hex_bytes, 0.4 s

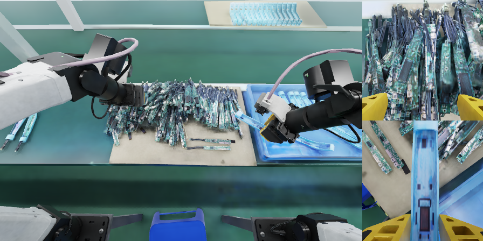R 254 430 212, -29 92 25, 60 -3 80, 24. L -178 418 318, 2 88 47, 100 0 -4, 66. Camera 559, 0 87 49, 100 1 0

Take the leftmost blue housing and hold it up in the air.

8FD67D89F90C7DB5A6D316208356EF6BA901A414CE
